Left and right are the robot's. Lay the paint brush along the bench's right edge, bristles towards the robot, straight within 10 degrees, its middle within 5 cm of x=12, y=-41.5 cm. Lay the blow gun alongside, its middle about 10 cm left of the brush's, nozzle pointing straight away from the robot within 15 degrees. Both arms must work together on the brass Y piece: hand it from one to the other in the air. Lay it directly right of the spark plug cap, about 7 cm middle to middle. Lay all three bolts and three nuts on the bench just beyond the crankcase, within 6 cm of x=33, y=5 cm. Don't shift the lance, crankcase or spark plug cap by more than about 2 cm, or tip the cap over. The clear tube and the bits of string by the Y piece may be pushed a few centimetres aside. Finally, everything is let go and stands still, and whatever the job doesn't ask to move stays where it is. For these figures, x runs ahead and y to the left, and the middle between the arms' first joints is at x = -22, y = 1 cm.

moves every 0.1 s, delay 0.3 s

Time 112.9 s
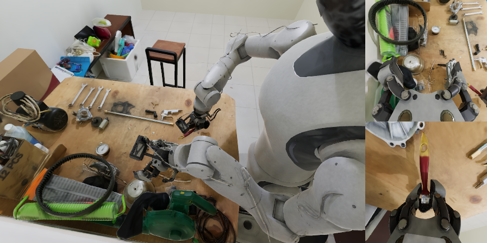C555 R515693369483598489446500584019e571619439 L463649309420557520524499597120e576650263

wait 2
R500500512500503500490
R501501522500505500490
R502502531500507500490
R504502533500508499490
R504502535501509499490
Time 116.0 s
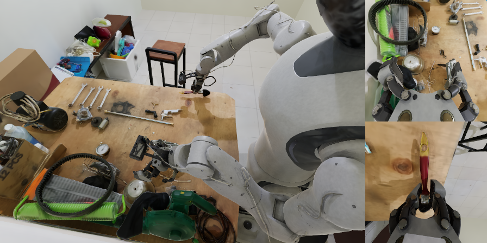C555 R520697442479598501505500600019e600596455 L463649309420557520524499597120e576650263

R501509500
R501509500
R501507499
R501504499500501500522
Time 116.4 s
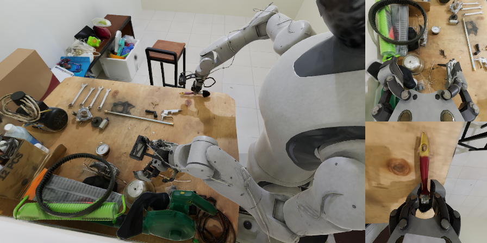C555 R520700443480598501506500600019e599597454 L463649309420557520524499597120e576650263

R501502499500500500522
R501502499500500500517
R501502499
R502502499
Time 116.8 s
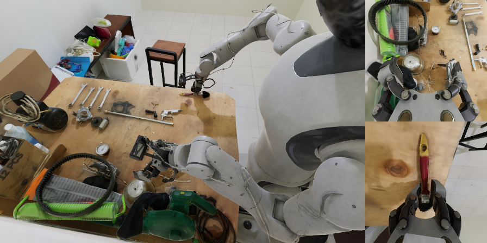C555 R520702443480598502506500600030e599598454 L463649309420557520524499597120e576650263

hold
hold
hold
hold
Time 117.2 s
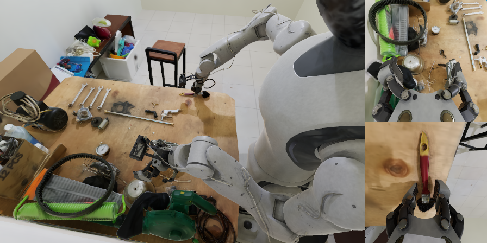C555 R520702443480598502506500600040e599598454 L463649309420557520524499597120e576650263

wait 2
R499486499
R498472498500500499500
R490470492500499496500
R484477485500498494500
R477487476499498494500
R475493475500498493500
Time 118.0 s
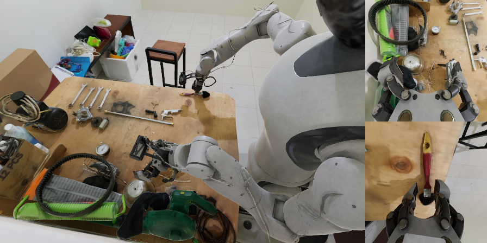C555 R521696442483599501506500600040e599597454 L463649309420557520524499597120e576650263

R475496473500498492500
R475496472499498491500
R476496472499497491500
R475496473499497492500
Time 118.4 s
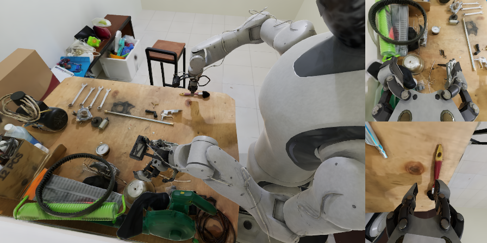C555 R514692434495600502504498600040e589603452 L463649309420557520524499597120e576650263

R476496473499498492500
R477496474499498492500
R484497483500498495500e471493488
R486498486500498496500e473489489
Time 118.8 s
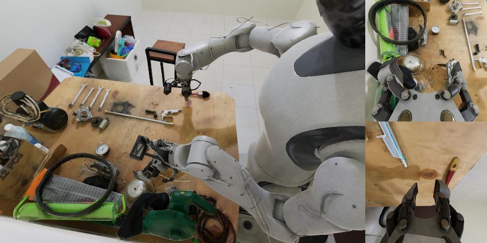C555 R506691424509600501500499600040e574609446 L463649309420557520524499597120e576650263

R486496490501499495500
R486496486500499495500
R490497490500499497500
R492497493501499498500
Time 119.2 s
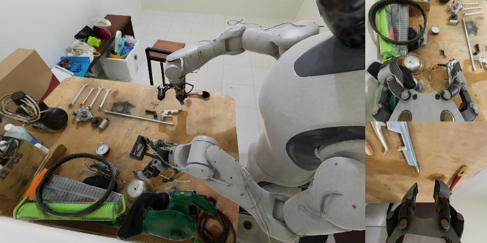C555 R501691416518598501498500600040e562608440 L463649309420557520524499597120e576650263

R493498494500499497500
R493498494
R493497495501499498500
R495498494500499497500e486488491
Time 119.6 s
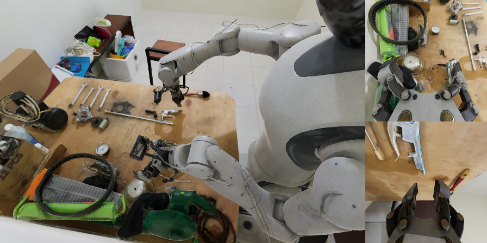C555 R497690412524597500497500600040e554606435 L463649309420557520524499597120e576650263

R494498495
R493497498501500499500
R495498497
R498498499e495494497
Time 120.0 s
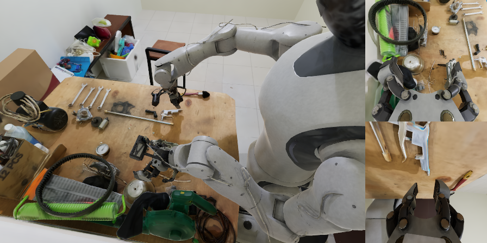C555 R496690409527596500496501600040e549603432 L463649309420557520524499597120e576650263

Re497494499
R498498502
R498499500
hold
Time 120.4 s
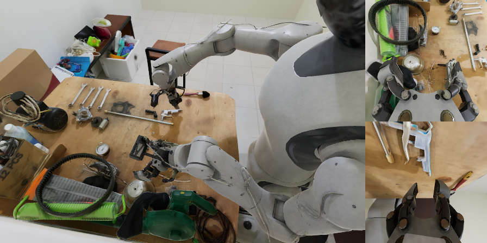C555 R495690408529596500496501600040e547602430 L463649309420557520524499597120e576650263

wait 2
R496509500
R493520500
R495527499
R496527499e489507481
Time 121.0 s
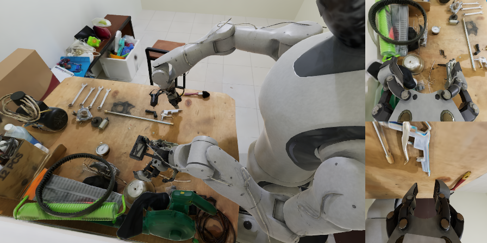C555 R494690409528596501496500600040e546602429 L463649309420557520524499597120e576650263

R497522499e490504484
R497516502
R499508500501499500460
R502504499501499499460
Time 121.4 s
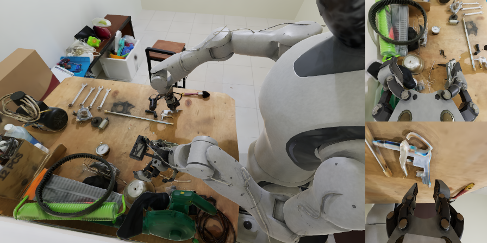C555 R491699408528596500496501600040e543605423 L463649309420557520524499597120e576650263

R501502499500500500475
R501501500500500500482
R501501500500500500482
R501501500500500500482
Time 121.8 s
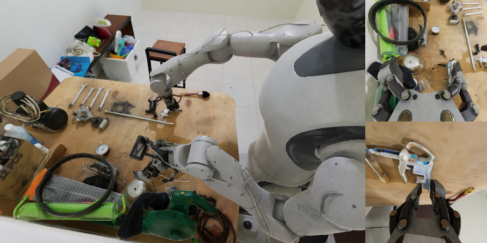C555 R490702409528596501495500600020e542606421 L463649309420557520524499597120e576650263

R501491500
R500481500
R498474501
R498473501
R498483501e498484505
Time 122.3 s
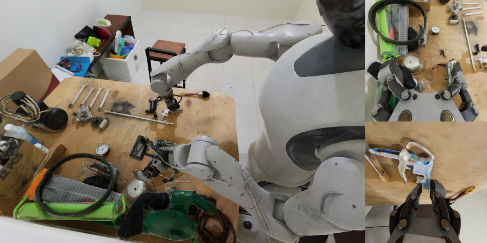C555 R491700408529596501495500600019e542605422 L463649309420557520524499597120e576650263

R498493502e497489501
R498497504
R498498500
R499498499
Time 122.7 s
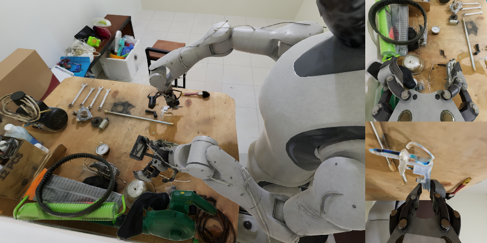C555 R491693408528596501496501600019e542600425 L463649309420557520524499597120e576650263

R499498500
hold
hold
hold
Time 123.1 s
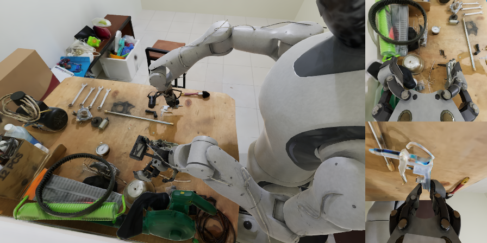C555 R491693408528596501495500600019e542599425 L463649309420557520524499597120e576650263

hold
R505501501500507500490
R510501502500513500490
R513501502500516500490
R515502502500517500490
R516502502499518500490
R516502502499518500490e514494516
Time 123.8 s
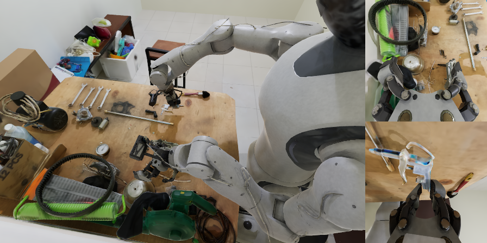C555 R493692409528596498509499600019e544599428 L463649309420557520524499597120e576650263

R516502503500518500490e514494516
R516501506501517499490
R515501503500518500490
R516502502499518500490
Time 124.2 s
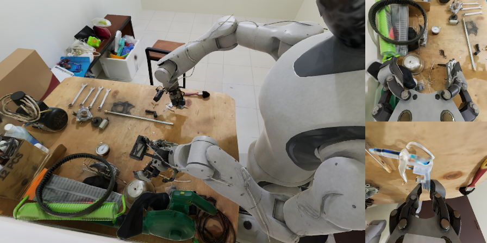C555 R499693409526596490535500594019e551598435 L463649309420557520524499597120e576650263

R517502502499518500490
R516502503500518500490
R517502502500518500490
R517502502499518500490
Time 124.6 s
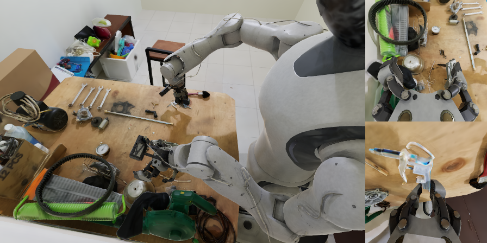C555 R505693410522596484559500581019e558598441 L463649309420557520524499597120e576650263

R517500508502519499490
R516499508502518499490e511478509
R515499506501517500490
R514500504500517500490
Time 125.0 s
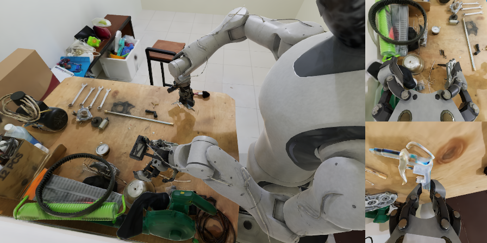C555 R511694410517596476579501561019e565594446 L463649309420557520524499597120e576650263

R516502503500518500490
R517503503500518500490
R517507502500517500490e519496507
R515509502500515500490e512495504
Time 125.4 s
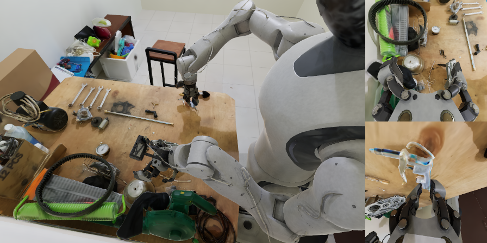C555 R516694411510596474593500538019e571590450 L463649309420557520524499597120e576650263

R511506502500510499490
R505507502500505499490
R502508501500502500490
R503509500
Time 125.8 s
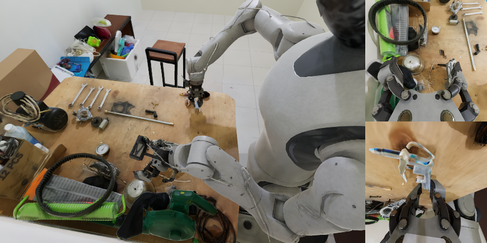C555 R522697412504596472599500515019e578589453 L463649309420557520524499597120e576650263

R503508499500501500490
R503508499500502500490
R503509500e492496498
R502507500e490494497
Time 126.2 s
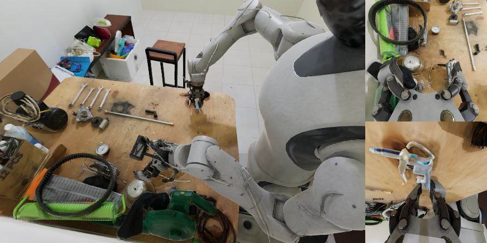C555 R523699412503596472599501511019e578589453 L463649309420557520524499597120e576650263

R500502500501500499522
R499500500501500500522
R500500500500500500517
hold
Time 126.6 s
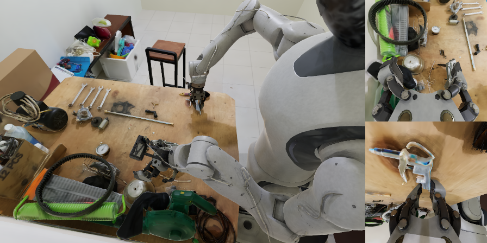C555 R524702412503596472600500509021e577589452 L463649309420557520524499597120e576650263

hold
hold
hold
hold
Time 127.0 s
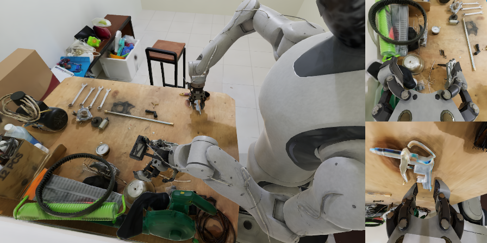C555 R524702412502596472600500509040e577588452 L463649309420557520524499597120e576650263

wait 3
R500488500
R500477500
R497467499500500501540
R496463499500500502540
R496460499500500502540
R496459500500500501540
R495462500499500502536
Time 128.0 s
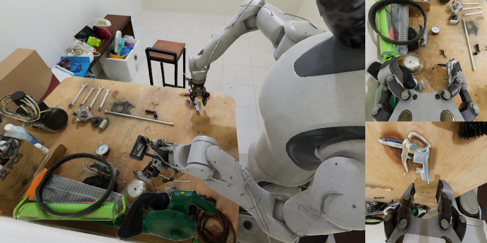C555 R525693412504596472600499509063e581586454 L463649309420557520524499597120e576650263

R495467500500500502520
R497481500500500501506
R496491501
R499498500
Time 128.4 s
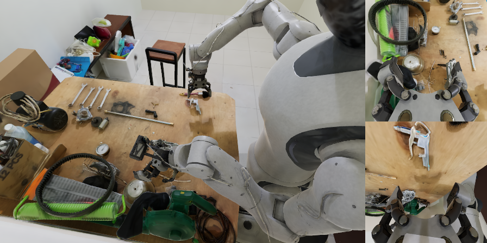C555 R524678412503596472600499509117e587581455 L463649309420557520524499597120e576650263

hold
hold
hold
hold
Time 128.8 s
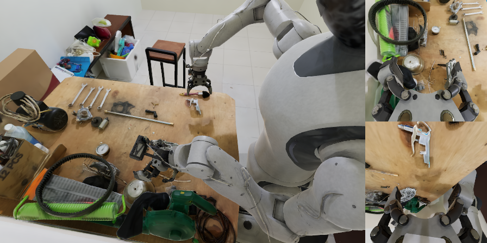C555 R524675413503596472600500509120e587578455 L463649309420557520524499597120e576650263

hold
hold
hold
hold
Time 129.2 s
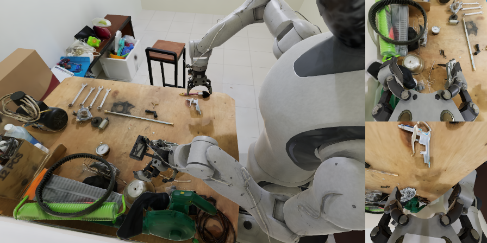C555 R524675412503596472600500509120e587578455 L463649309420557520524499597120e576650263

hold
hold
hold
hold
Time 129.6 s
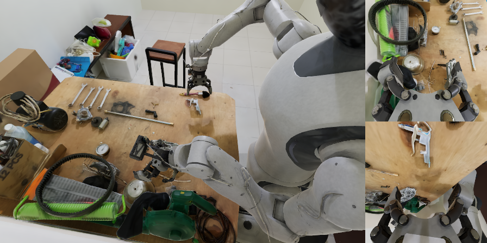C555 R524675412503596472600500509120e587578455 L463649309420557520524499597120e576650263

done
